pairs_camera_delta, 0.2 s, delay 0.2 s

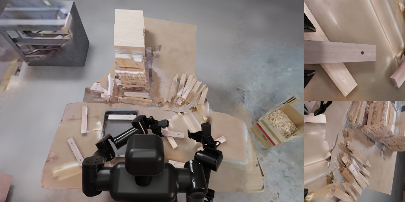R 289 177 1240, -24 -43 87, 96 -23 15, 107. L 91 242 1441, 58 45 68, -12 87 -48, 63. Camera 1428, 1 -48 -88

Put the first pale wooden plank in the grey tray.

L: position x=+2 y=+6 z=+5 rotation rx=-0.5 ry=+0.2 rz=+0.3 grip=-36
